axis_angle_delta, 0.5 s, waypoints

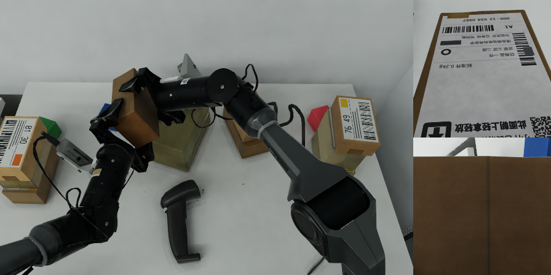R 439 115 226, 28 82 -50, -13 -49 -86, 79. L 385 118 232, 98 -20 -4, 13 49 86, 93. Camera -19 -9 779, 55 -3 -83, -1 -100 3

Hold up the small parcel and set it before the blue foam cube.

right gripper: 3.7
left position: 0.0 0.0 0.0; rotation: -0.74 0.13 0.66 0.1; gripper: 4.3
